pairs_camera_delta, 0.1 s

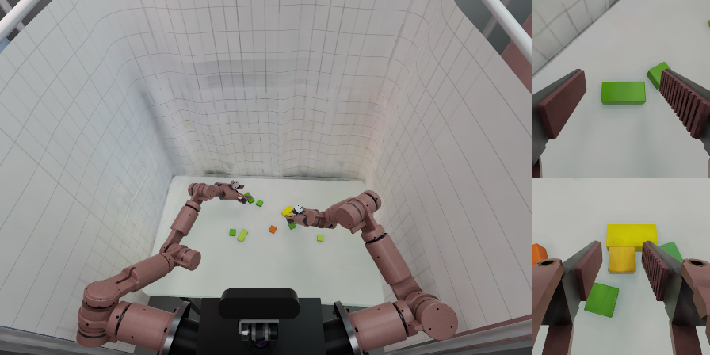R 115 173 1439, -38 3 92, 78 -52 34, 37. L -95 72 1479, 57 7 82, 57 68 -46, 66. Camera 1340, -1 -55 -83

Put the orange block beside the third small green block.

R: position x=+0 y=+2 z=+2 rotation rx=+0.0 ry=+0.0 rz=-0.3 grip=-1 | L: position x=+0 y=+0 z=+0 grip=+1
